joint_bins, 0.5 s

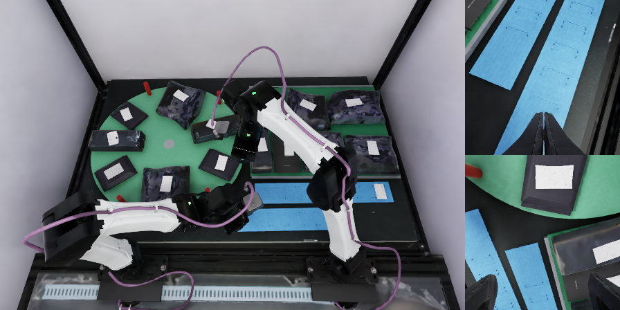R joints 41 120 121 -87 -4 -36, 305 -22 187, 2 11 -99, 98 -22 0, 67. L joints -67 80 39 -4 0 0, 143 -34 101, 27 -64 -72, -92 -39 0, 0. Camera -166 -7 965, 51 2 -86, 2 -100 -2

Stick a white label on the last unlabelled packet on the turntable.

128 129 129 127 128 128 192 128 128 128 128 128 128 0
